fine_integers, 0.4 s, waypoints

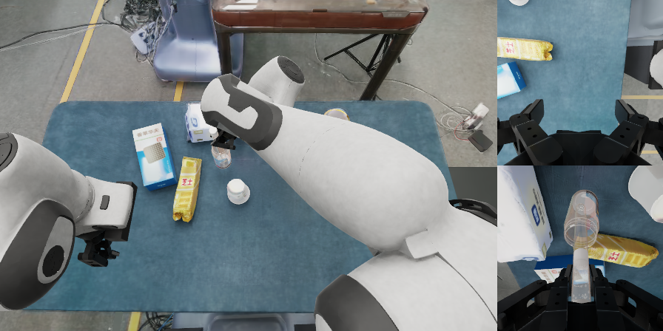R 603 68 183, 3 54 -84, -99 -8 -8, 19. L 325 249 307, -3 2 -100, -100 3 3, 85. Camera 212 -21 873, 40 0 -92, -3 -100 -1
60277,6794,18349,-19660,17793,4957,1911,32532,24891,30674,21815,-22520,-622,8496

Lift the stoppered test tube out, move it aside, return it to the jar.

59453,6661,16783,-19480,17291,4604,0,32528,24892,30670,21814,-22519,-623,8496
